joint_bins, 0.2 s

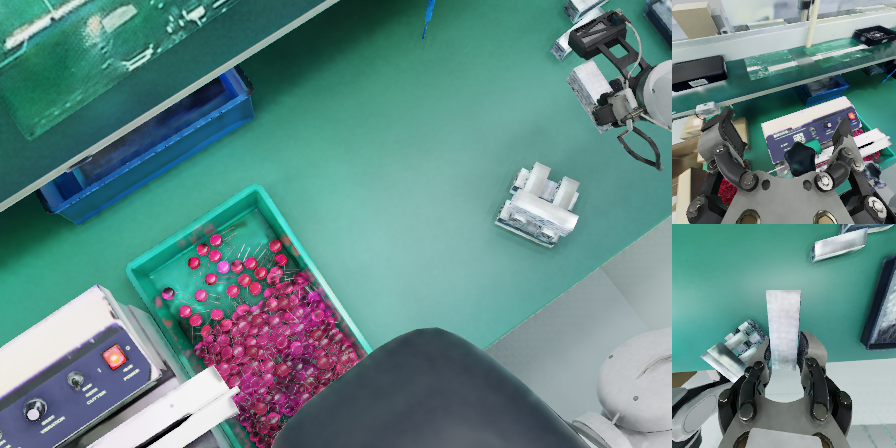R joints -51 20 27 -107 12 5 37, 301 -541 169, 32 -2 -95, -10 -100 -1, 36. L joints 91 -55 -154 -121 1 -29 -79, 355 449 490, 90 -35 -25, -37 -93 0, 121. Camera 181 6 1281, 17 -12 -98, -58 -82 0

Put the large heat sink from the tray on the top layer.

116 143 125 105 99 95 111 0 128 128 128 128 128 128 128 255
